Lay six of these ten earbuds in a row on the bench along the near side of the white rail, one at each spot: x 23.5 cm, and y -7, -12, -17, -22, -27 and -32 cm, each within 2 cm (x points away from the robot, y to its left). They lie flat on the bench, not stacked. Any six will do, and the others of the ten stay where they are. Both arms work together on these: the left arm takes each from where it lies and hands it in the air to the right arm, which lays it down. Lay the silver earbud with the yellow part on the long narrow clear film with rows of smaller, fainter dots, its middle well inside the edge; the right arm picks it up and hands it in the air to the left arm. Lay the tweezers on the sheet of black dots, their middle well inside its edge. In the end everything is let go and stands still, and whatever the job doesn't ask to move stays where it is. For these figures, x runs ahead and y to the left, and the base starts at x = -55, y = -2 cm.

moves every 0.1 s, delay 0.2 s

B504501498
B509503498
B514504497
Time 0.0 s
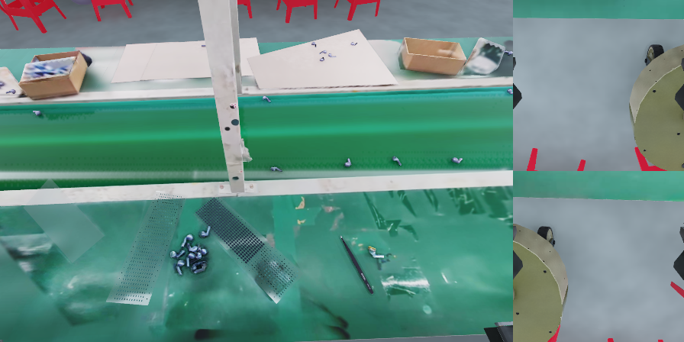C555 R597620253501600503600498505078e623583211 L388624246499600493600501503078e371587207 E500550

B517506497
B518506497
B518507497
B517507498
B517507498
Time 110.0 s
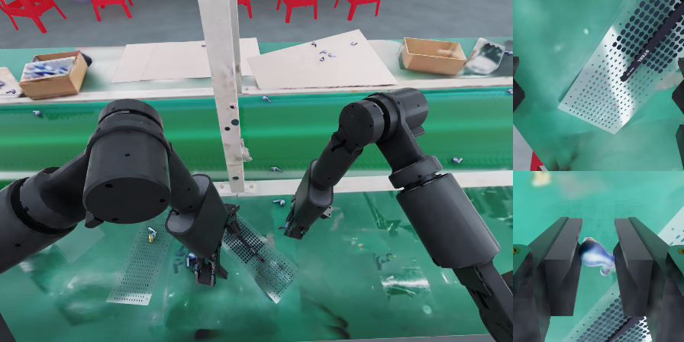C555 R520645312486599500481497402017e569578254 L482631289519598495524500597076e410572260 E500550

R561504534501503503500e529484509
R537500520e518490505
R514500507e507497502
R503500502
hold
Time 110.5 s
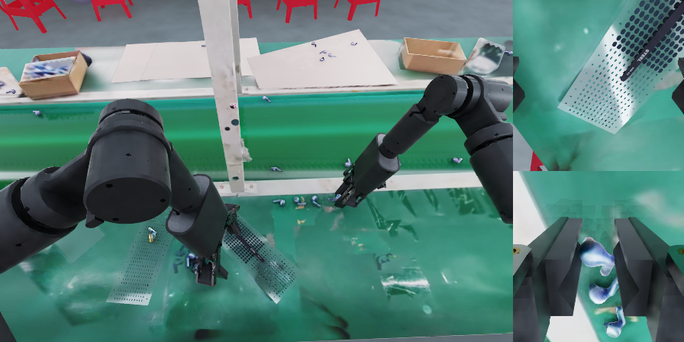C555 R550648330482598501478498402017e584570259 L482631289519598495524500597076e410572260 E500550

hold
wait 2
L500500500505524499500
L499500500509547498500
L499501500510550498500
L500501501510551498500
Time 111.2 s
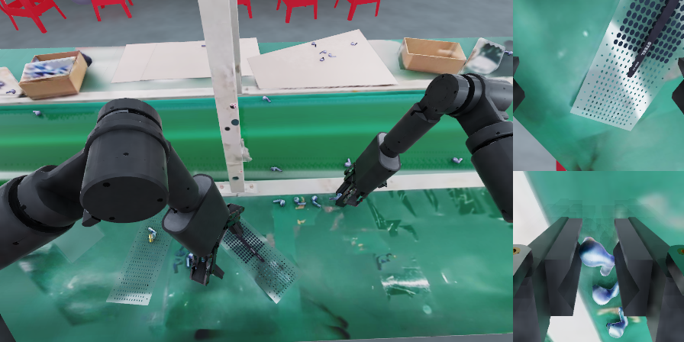C555 R550647330482598502478498402017e584569260 L482631289519598495548495588076e408571261 E500550

L500500501509551498500
L500499500509550498500
L500500500510551498500
L499501500510551498500e500502499
L500500500510550498500e501505498
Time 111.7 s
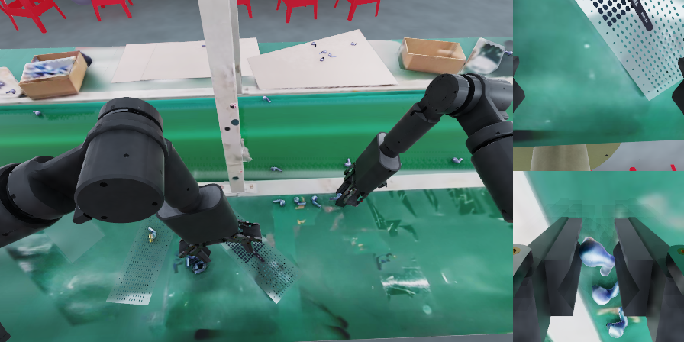C555 R550647330482598502479498402017e584569260 L482630288519598495598481504076e405566265 E500550

L500501500509550498500
L500500500509551498500
L500500500509551497500e500502499
L500500500510550497500e502506497
L501500500510550498500
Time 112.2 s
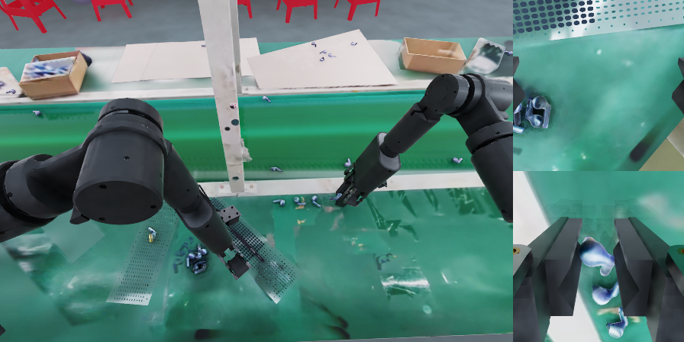C555 R550647330482598502479498402017e584569260 L481630288519598495552486416076e404564265 E500550

L500501500510551498500
L500500500509551498500e502503499
L500500500509551498500e504506497
L500500500509550498500
L500500500510551498500
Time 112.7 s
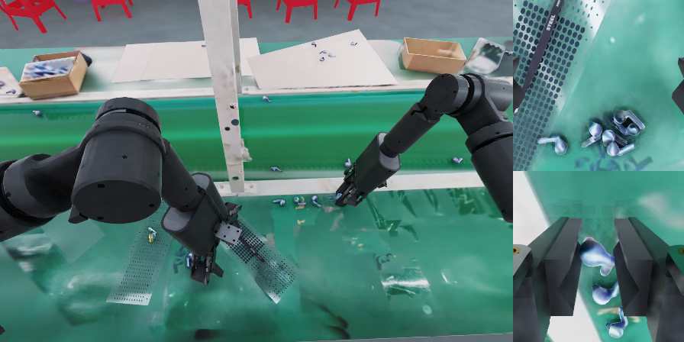C555 R550647330482598502479498402017e584569260 L481631289518598496456504410076e404564265 E500550

L500500500510551497500e500503499
L500501500509550498500e502507497
L500501500509550498500
L500500500505528499500
L500500500501505500500e501504499
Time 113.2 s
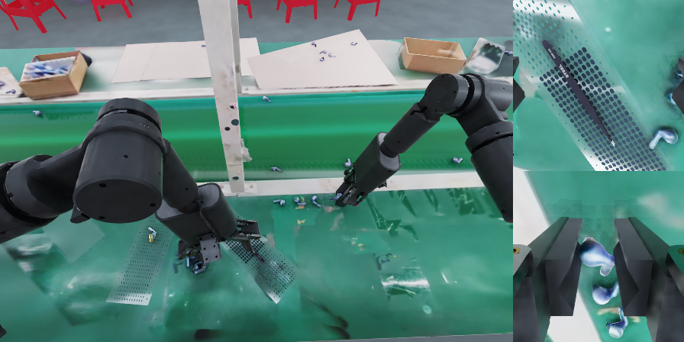C555 R550647330482598502479498402017e584569260 L481631289519598495402518491076e404565265 E500550

Le501506498
hold
hold
hold
L492506500501502501500e496507498
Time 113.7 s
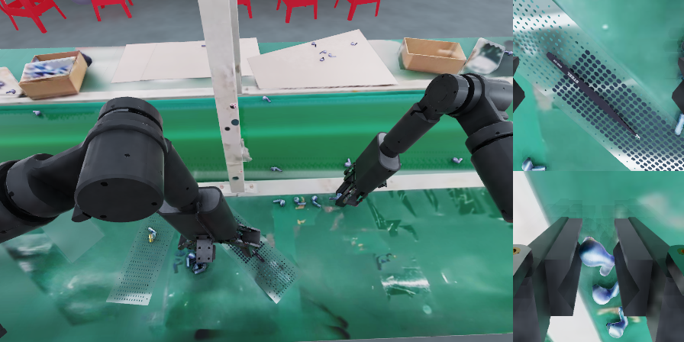C555 R550647330482598502479498402017e584569260 L481631289518598496402519505076e404566265 E500550

L471519500503509505500e489522494
L449532500505515509500e483535488
L437537498504516511500e479542483
L441533495503514511500e481537482
L460520496502509507500e487524487
L483508498500503503500e495510494
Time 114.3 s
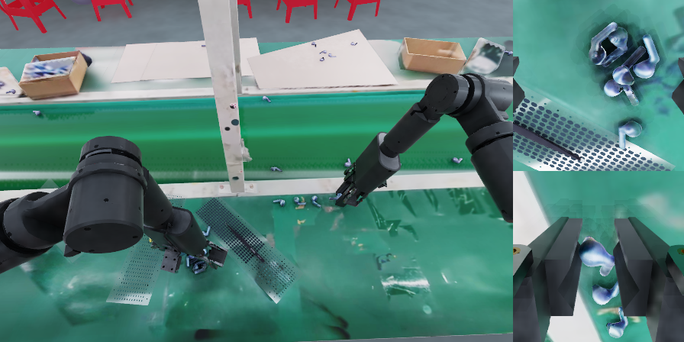C555 R550647330482598502479498402017e584569260 L460643289505600500404505529076e398578260 E500550

L496502499
hold
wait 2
L502501502500501500500e502498501
L506502510500505500500e506492505
L510502518499510500500e511484509
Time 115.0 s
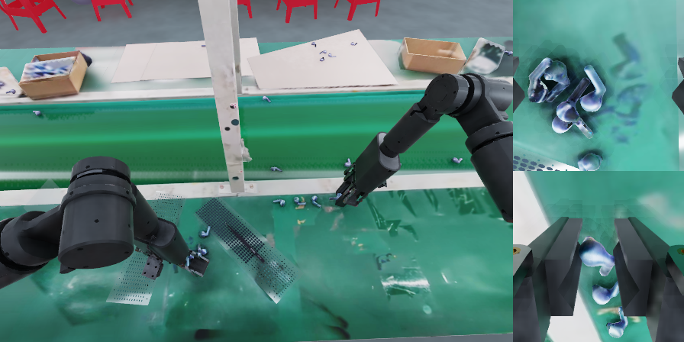C555 R550647330482598502479498402017e584569260 L452647289500600500406500534076e395583257 E500550

L513501524499513500500e515477512
L513500529500514500500e517474512
L512499531500514500500e517472511
L509498527501512500500e515474509
L506497523501509499500e511479507
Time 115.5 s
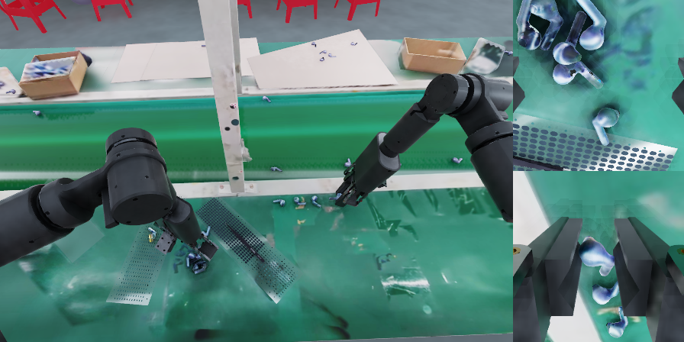C555 R550647330482598502479498402017e584569260 L457648301500600499416500554076e401574262 E500550

L503498514501505500500e507488503
L502498505e503496501
hold
hold
hold
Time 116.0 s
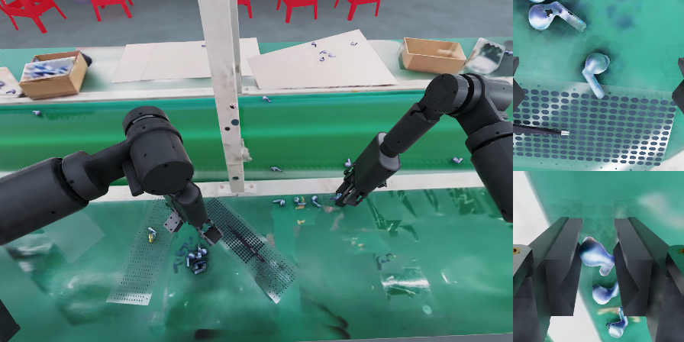C555 R550647330482598502479498402017e584569260 L460647308500600501423500563076e406566264 E500550

hold
L500501500500501500460
L501502500499502500460
L501503500500502500466
L502502500500501499486
L500503500
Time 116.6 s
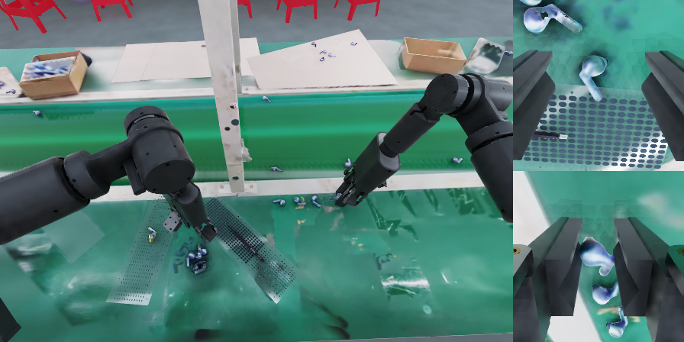C555 R550647330482598502479498402017e584569260 L460647309500600500424500565039e406565264 E500550

L500503500
L500502500
L500502500
L500503500500501500500
L500503500
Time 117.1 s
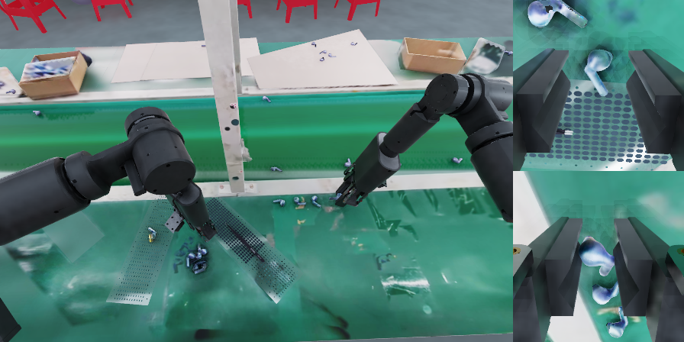C555 R550647330482598502479498402017e584569260 L461647309501600500425500566032e406566264 E500550

L500503500
L500503500
L500502500
hold
hold
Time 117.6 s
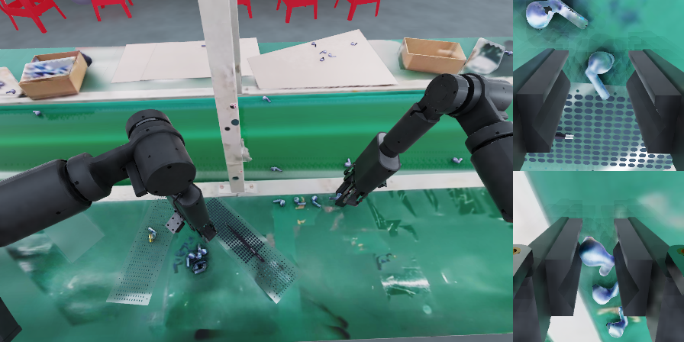C555 R550647330482598502479498402017e584569260 L461649309501600500425501566032e406566264 E500550

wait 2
R500503500 L500502499
R500504500 L500503499
R500504500 L499503499
R500504500 L499503499
R500504500 L499503500
R500504501 L499503500
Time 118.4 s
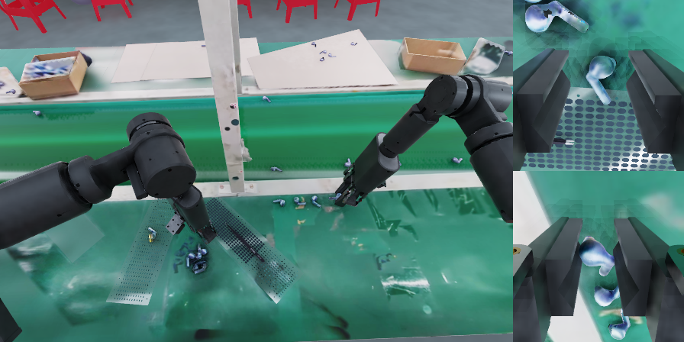C555 R550648331482598502479498402017e584569260 L461650308501600500425501566032e406567264 E500550

R499503501 L500503499
R499502500 L500502499
hold
R500502500 L499502500
R500503501 L499502500
